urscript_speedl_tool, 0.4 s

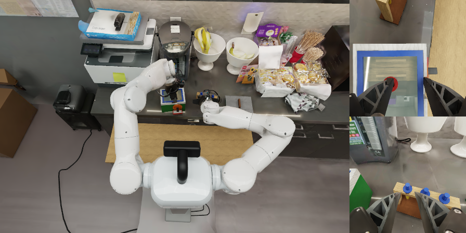R 166 986 703, -4 57 82, 100 0 4, 21. L -6 983 683, 22 98 -4, 7 -5 -100, 44. Camera 1101, -1 87 49, 100 1 0

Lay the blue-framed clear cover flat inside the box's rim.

speedl(in_tool([0.000, 0.000, 0.000, 0.00, 0.00, 0.00]), a=5) # right
rq_move(195) # right
speedl(in_tool([-0.002, 0.002, 0.005, 0.05, 0.01, 0.03]), a=5) # left
rq_move(255) # left
